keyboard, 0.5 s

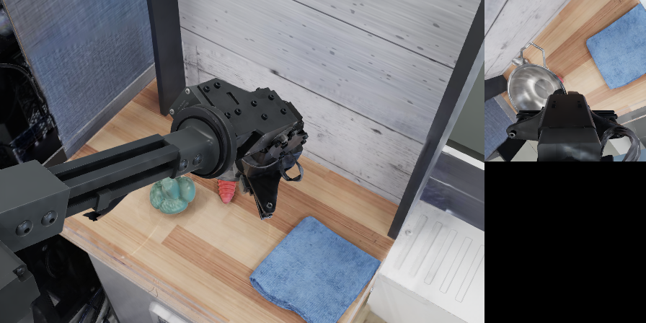R 5 502 345, -10 95 30, 28 32 -91, 6. Camera 614, 0 81 59, 100 0 0

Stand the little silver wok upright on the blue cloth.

> d59 f44 s78 k2 e12 l1 x6
